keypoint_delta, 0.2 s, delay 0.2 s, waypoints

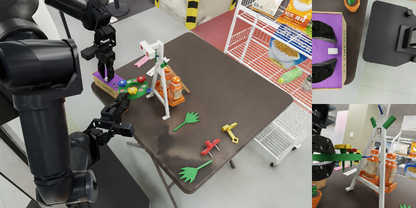R -126 811 699, 40 12 91, 16 97 -20, 16. L -257 887 879, -11 99 -13, -76 0 65, 41. Camera 820, 0 78 63, 100 0 0

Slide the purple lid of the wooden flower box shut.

R522499491475492506478459515 L504474504496501501505500496
